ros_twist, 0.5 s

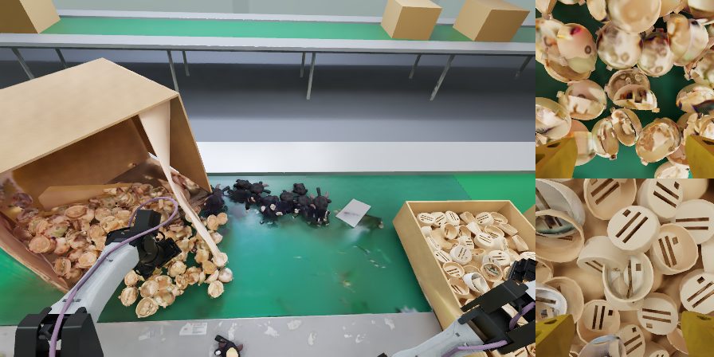R 178 -752 212, 10 -27 -96, -70 -70 12, 70. L 322 294 136, 29 0 -96, 62 -76 19, 69. Camera -66 2 907, 69 -5 -72, -4 -100 3

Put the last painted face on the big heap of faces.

right_twist: {linear: {x: 0.000, y: 0.000, z: 0.000}, angular: {x: 0.00, y: 0.00, z: 0.00}}
right_gripper: {position: 0.070}
left_twist: {linear: {x: 0.000, y: 0.001, z: -0.003}, angular: {x: 0.00, y: 0.00, z: 0.00}}
left_gripper: {position: 0.068}
